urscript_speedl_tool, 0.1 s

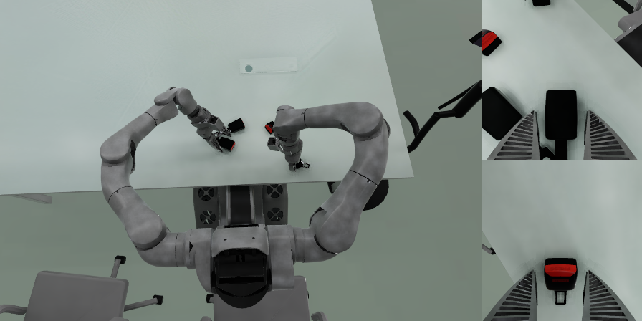R 233 1259 379, 25 97 -6, 27 -1 96, 75. L -91 1260 474, 45 86 -22, -44 0 -90, 75. Camera 1284, -1 96 29, 100 1 0

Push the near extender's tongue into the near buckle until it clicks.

speedl(in_tool([0.000, -0.007, 0.001, 0.11, -0.01, 0.05]), a=5) # right
rq_move(181) # right
speedl(in_tool([0.000, 0.000, 0.000, -0.02, -0.05, 0.00]), a=5) # left
rq_move(181) # left
